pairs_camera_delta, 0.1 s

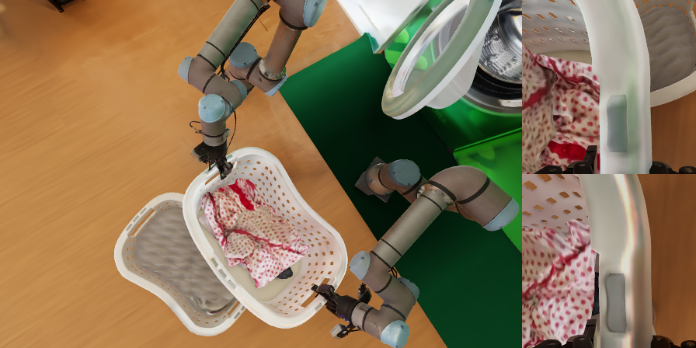R 199 420 1166, -61 -10 78, 38 83 41, 39. L -152 -4 1194, -2 64 77, -72 -54 43, 39. Camera 1700, 10 -15 -98

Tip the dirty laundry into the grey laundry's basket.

R: position x=-22 y=-8 z=-24 rotation rx=-4.2 ry=-7.0 rz=-7.4 grip=-39 | L: position x=-78 y=+49 z=-40 rotation rx=-5.0 ry=-6.7 rz=-8.5 grip=-38
